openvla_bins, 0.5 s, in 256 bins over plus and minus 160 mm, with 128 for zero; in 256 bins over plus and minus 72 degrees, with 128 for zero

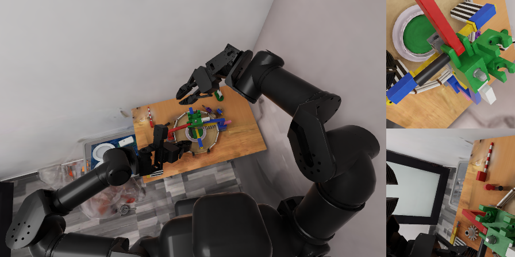R -42 -104 652, -71 43 56, 43 89 -14, 14. L -19 71 812, 66 -19 72, 74 35 -58, 2. Camera 908, -1 -31 -95

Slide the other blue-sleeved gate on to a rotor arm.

128 128 128 128 128 128 41 130 127 124 147 102 138 3
